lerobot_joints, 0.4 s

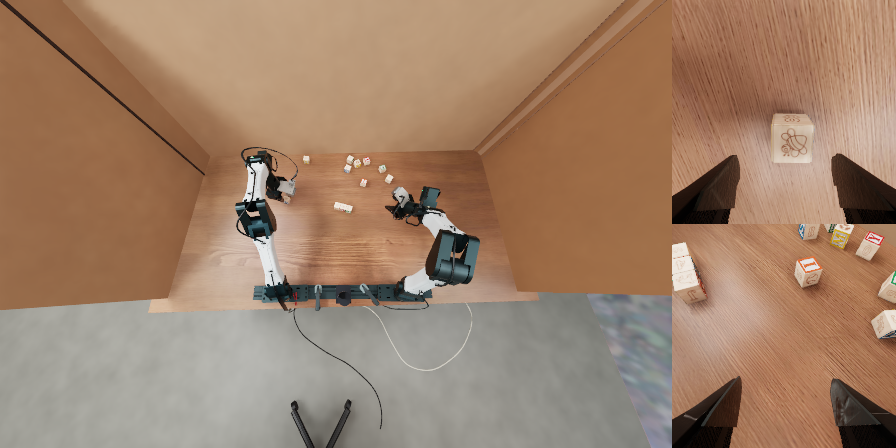R joints -13 101 54 -11 -42 -51, 402 -234 93, 53 54 -65, 74 -67 6, 61. L joints 7 143 130 -82 10 111, 463 291 55, -6 -20 -98, -98 21 2, 61. Camera 27 36 906, 32 -1 -95, -1 -100 1
{"right_j1.pos": -12.8, "right_j2.pos": 101.2, "right_j3.pos": 53.9, "right_j4.pos": -11.0, "right_j5.pos": -41.9, "right_j6.pos": -50.8, "right_grip.pos": 65, "left_j1.pos": 7.2, "left_j2.pos": 143.4, "left_j3.pos": 130.0, "left_j4.pos": -81.6, "left_j5.pos": 10.4, "left_j6.pos": 111.0, "left_grip.pos": 65}

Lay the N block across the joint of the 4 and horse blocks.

{"right_j1.pos": -22.3, "right_j2.pos": 99.5, "right_j3.pos": 54.5, "right_j4.pos": -12.4, "right_j5.pos": -43.6, "right_j6.pos": -54.1, "right_grip.pos": 66, "left_j1.pos": 7.4, "left_j2.pos": 143.2, "left_j3.pos": 130.0, "left_j4.pos": -81.7, "left_j5.pos": 9.6, "left_j6.pos": 111.0, "left_grip.pos": 66}
